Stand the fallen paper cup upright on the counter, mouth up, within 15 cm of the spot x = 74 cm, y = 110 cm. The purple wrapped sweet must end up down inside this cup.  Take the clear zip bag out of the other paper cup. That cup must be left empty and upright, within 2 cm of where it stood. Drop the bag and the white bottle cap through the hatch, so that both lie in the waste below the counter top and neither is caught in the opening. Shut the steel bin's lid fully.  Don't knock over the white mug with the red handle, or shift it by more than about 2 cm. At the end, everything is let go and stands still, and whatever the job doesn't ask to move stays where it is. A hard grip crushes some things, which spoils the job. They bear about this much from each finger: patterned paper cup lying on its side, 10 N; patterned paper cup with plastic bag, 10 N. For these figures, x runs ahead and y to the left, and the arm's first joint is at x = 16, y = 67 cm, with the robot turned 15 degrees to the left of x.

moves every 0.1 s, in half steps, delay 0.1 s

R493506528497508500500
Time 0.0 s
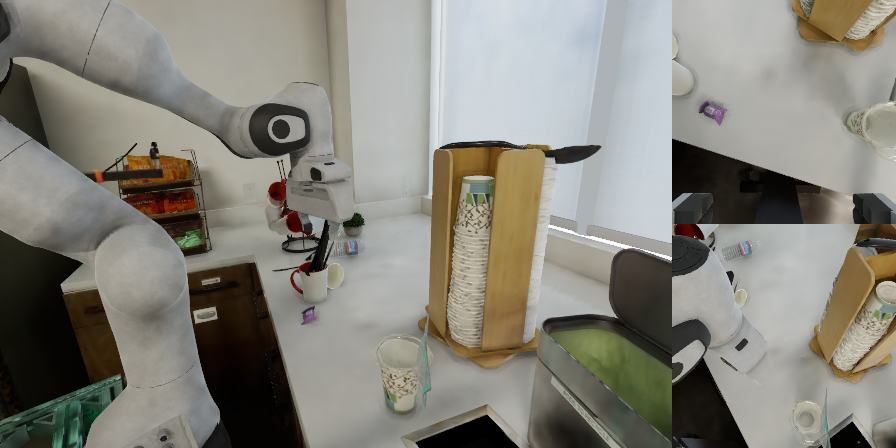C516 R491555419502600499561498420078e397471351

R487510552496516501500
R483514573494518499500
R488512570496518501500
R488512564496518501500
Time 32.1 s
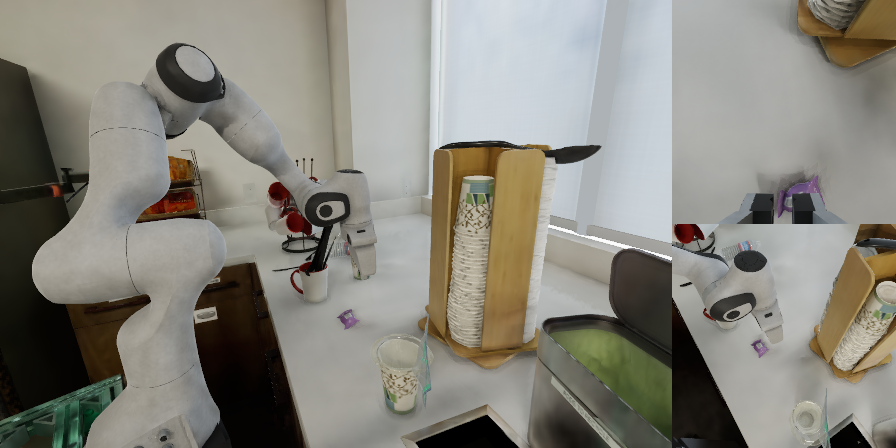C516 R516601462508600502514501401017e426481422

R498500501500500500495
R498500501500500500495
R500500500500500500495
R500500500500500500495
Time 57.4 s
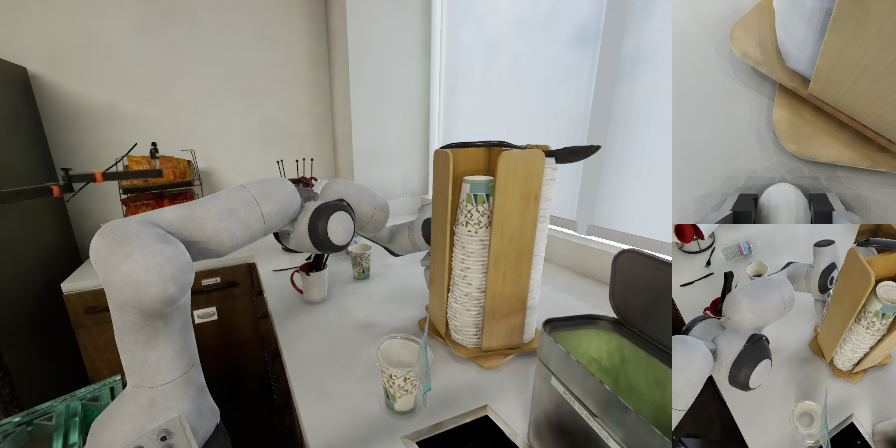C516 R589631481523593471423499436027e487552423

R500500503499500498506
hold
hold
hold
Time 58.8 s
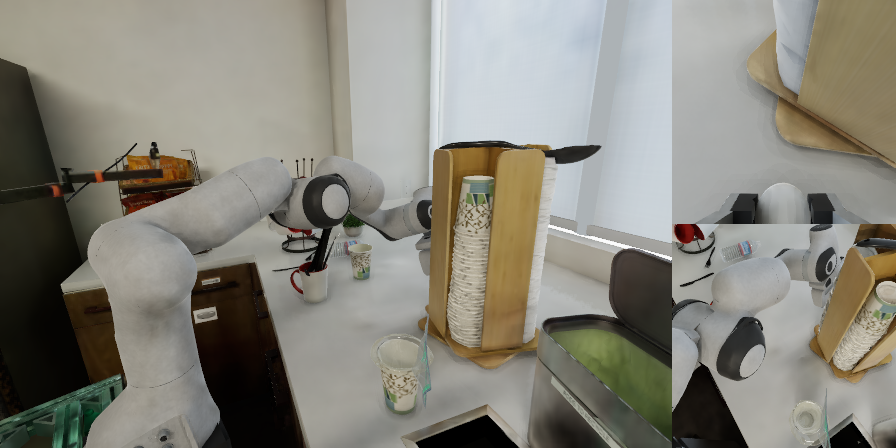C516 R585616485524593470423499436027e483536425

R433444478501498502500
R439460473
R444474469501496502500
R443474468
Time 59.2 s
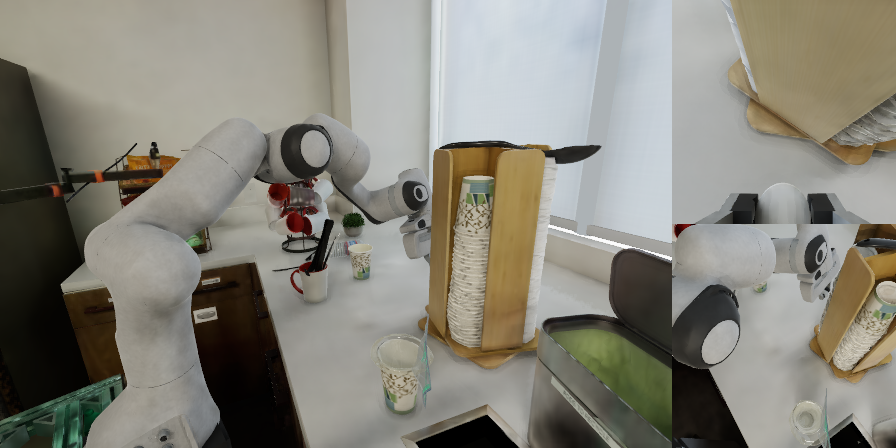C516 R572604482523593471424498435027e476511424

R439474463501496502500
R441478462
R441484459500496500500
R443484458500494500500
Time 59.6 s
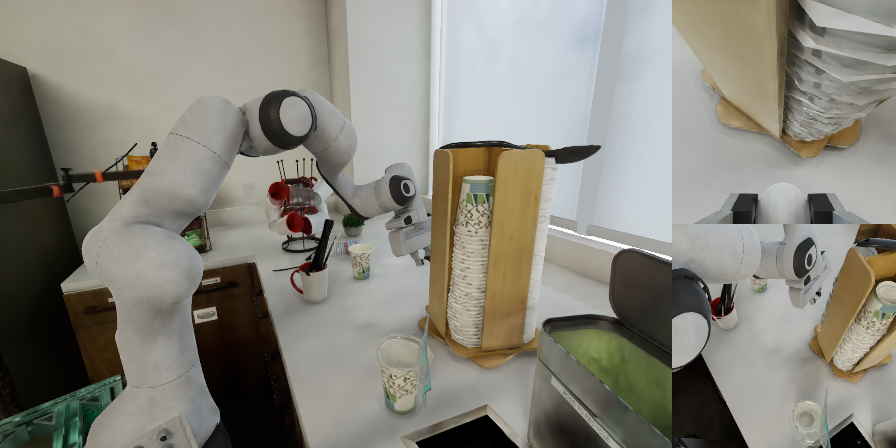C516 R560599475522593472426498433027e468497419

R443482455503494500500
R445482454504494502500e455446471
R449482449502492503500e457450467
R450484450502492503500
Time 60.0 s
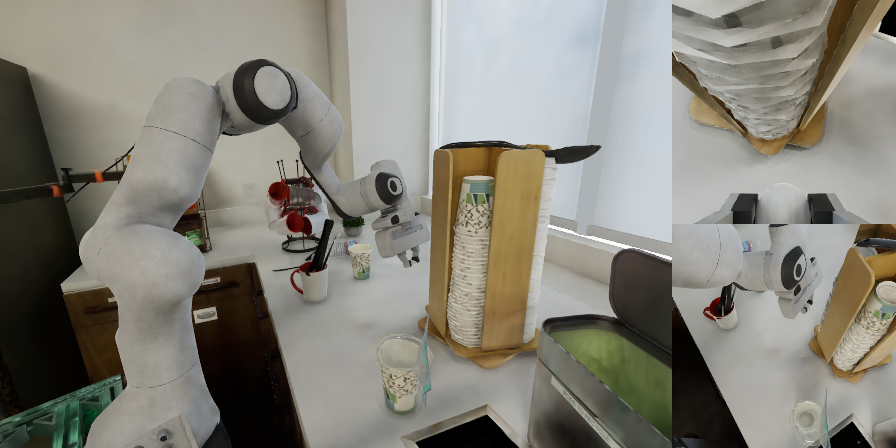C516 R550595465523594474429497430027e461486412

R456482445502490503500
R461480439502488503500
R466480438504486505500
R470480437505486506500
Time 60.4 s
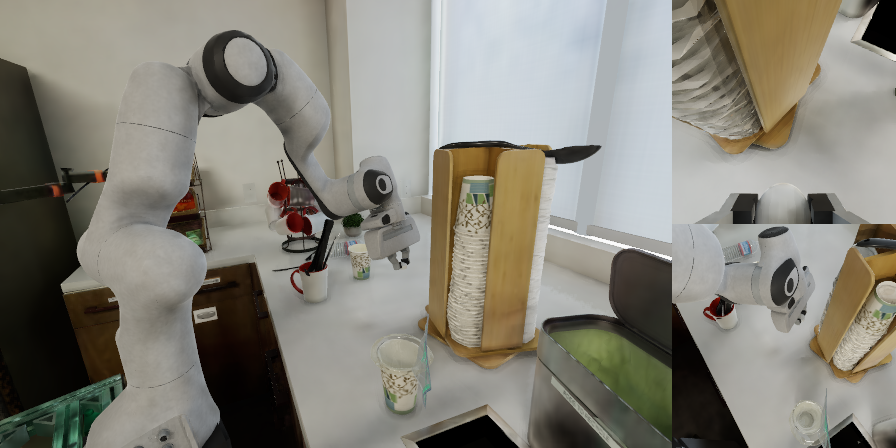C516 R541591454522595476435496424027e454477404

R478482434505484506500
R484482432505482506500
R489482433505482506500
R495482431503482508500
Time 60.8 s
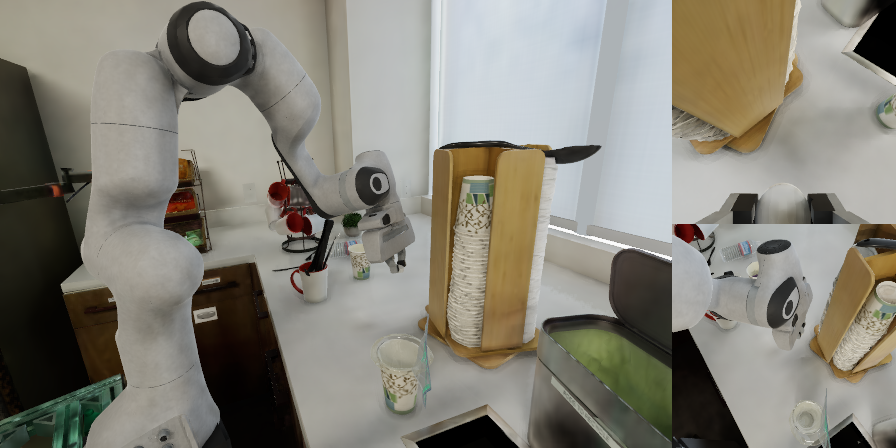C516 R537588441520596481444495417027e450471393

R502484433504480509500
R505484434504480509500
R508486434506480508500
R508488434506480508500
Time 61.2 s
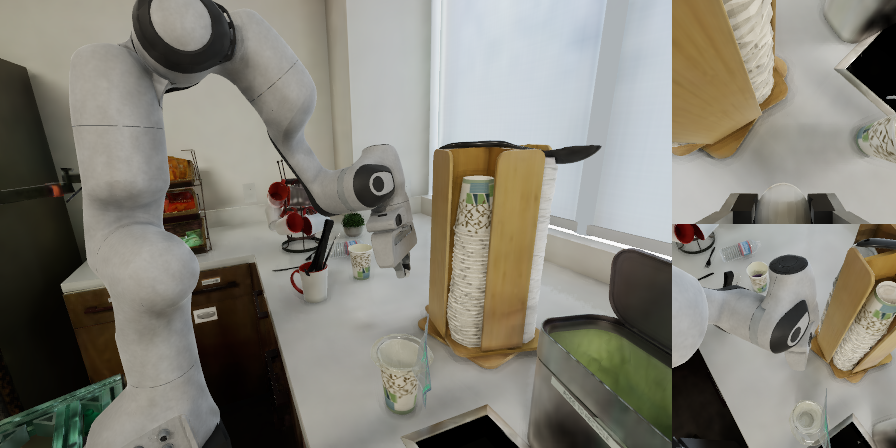C516 R538584427517598485457494410027e446468385

R508492434506482508500
R509492433503482508500
R510494434505482506500
R510498434505484506500
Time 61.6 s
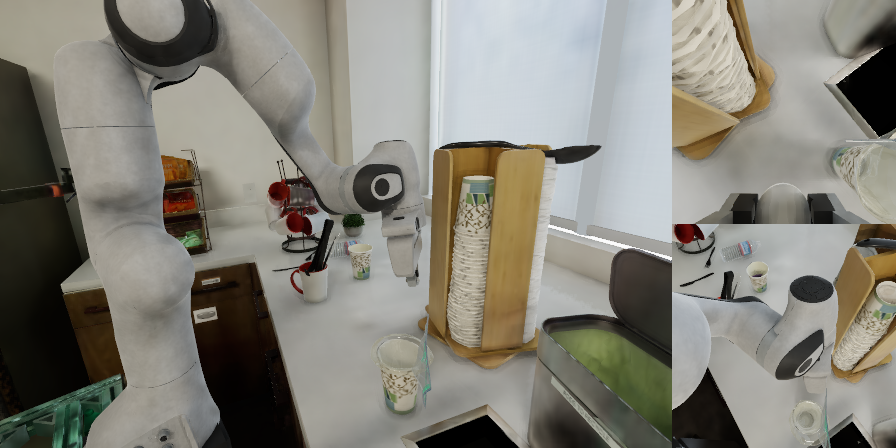C516 R541582412513599490470494405027e445467379

R510502434505484506500
R512502433504484505500
R512504433504486505500
R512506433504488505500
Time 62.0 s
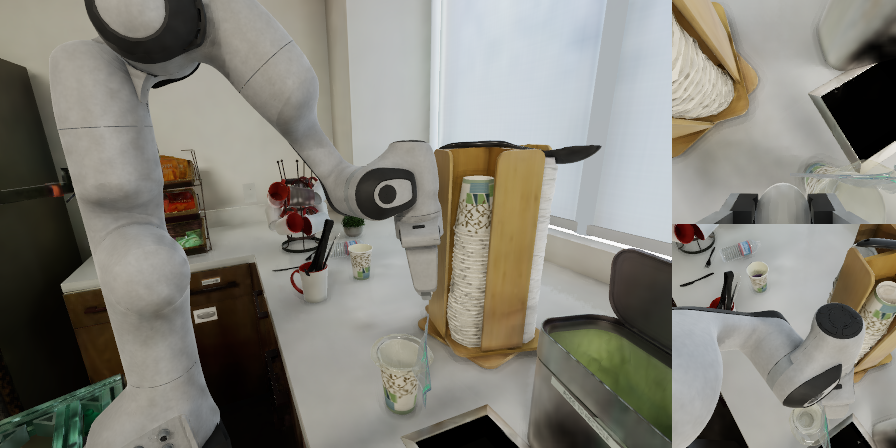C516 R543582398510599493481495402027e445466376

R512510436505488506500
R514512436504488505500
R516514435504488505500
R516514435502490503500
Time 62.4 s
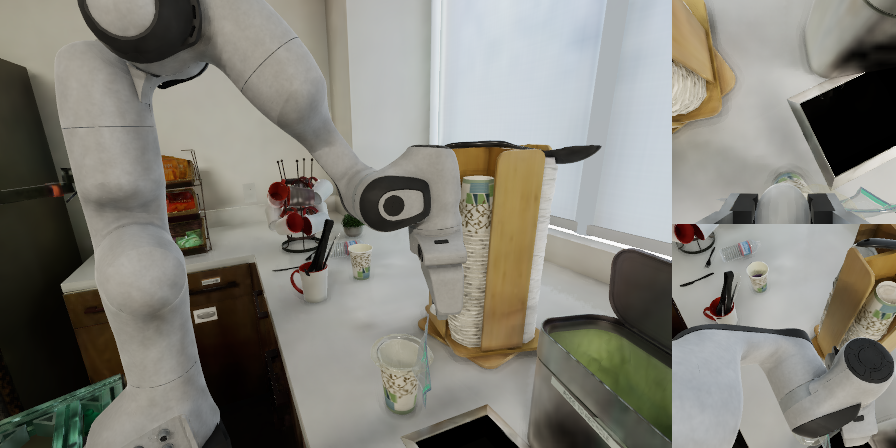C516 R546584384506600496490496401027e447467374

R517516437502490503500
R517518437502490503500
R517520440504492505500
R517522437502492503500
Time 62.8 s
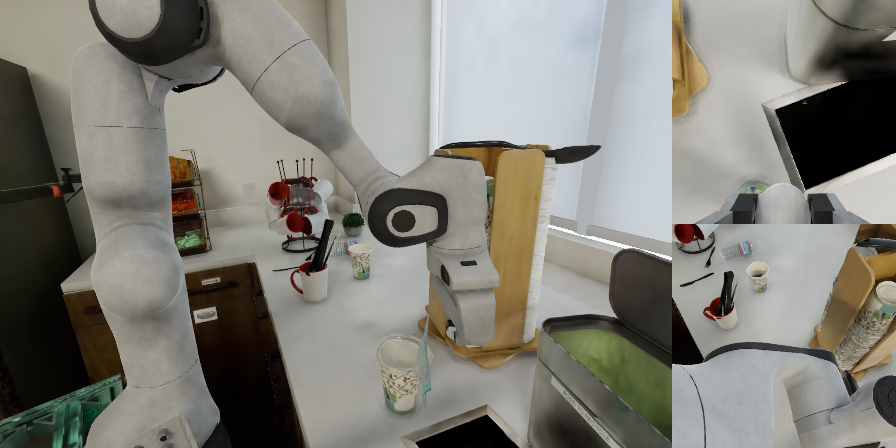C516 R549588370504600497497497400027e452469375

R517524440502490503500
R517526440502490503500
R511516464
R509518473501496502500
